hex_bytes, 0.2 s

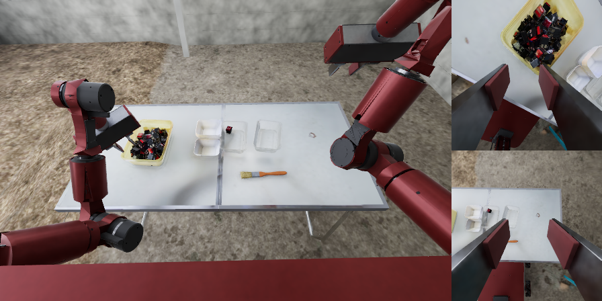R 301 318 523, -1 85 53, 100 0 1, 47. L -352 549 471, -1 95 31, 79 -19 58, 37. Base. Head 0 50. Camera 748, -2 78 62, 100 2 0

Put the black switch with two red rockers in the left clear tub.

8008008008008008007EF8008008008008008009F587B7E5804800800
